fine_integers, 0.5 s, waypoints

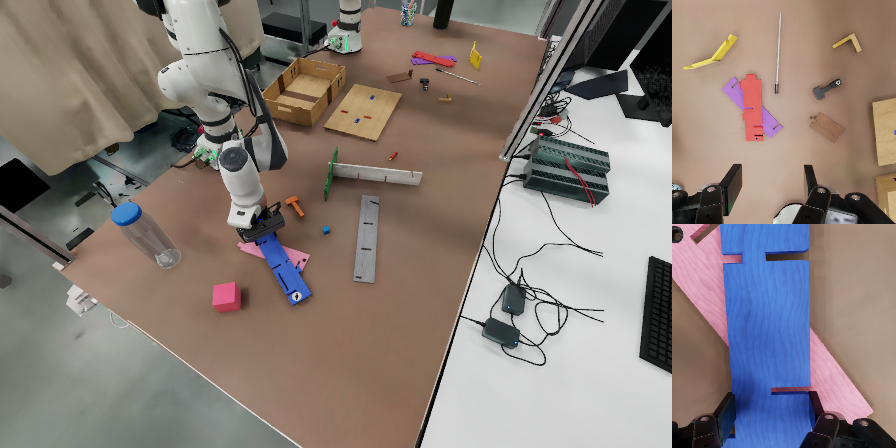R 364 -789 16, 0 0 -100, -49 -87 0, 64. L 530 509 497, -12 1 -99, -12 -99 1, 56. Camera 852 -1152 858, -30 50 -81, 88 48 -2
36383,-78920,1635,30408,-7889,73,6399,52966,50850,49686,-31284,1948,1902,5626

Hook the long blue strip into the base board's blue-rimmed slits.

33930,-71856,7595,32124,-2852,-1482,2388,44459,37453,46474,-31294,9003,5274,3218
